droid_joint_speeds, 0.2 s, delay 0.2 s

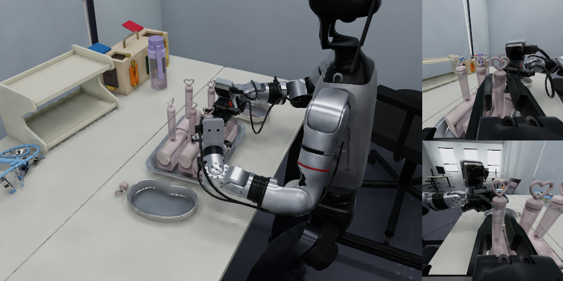R joints -42 -19 30 12 30 8 51, 286 79 136, 8 100 0, 100 -8 1, 20. L joints -10 24 9 -4 -34 1 -63, 284 92 159, 48 -85 24, -87 -50 -3, 24. Camera -73 907 735, 32 -75 -58, -92 -40 0

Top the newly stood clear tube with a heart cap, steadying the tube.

[0.00, 0.00, 0.00, -0.01, 0.00, 0.01, 0.00, 0.52, 0.00, 0.00, 0.00, -0.01, 0.01, 0.01, 0.01, 0.30]
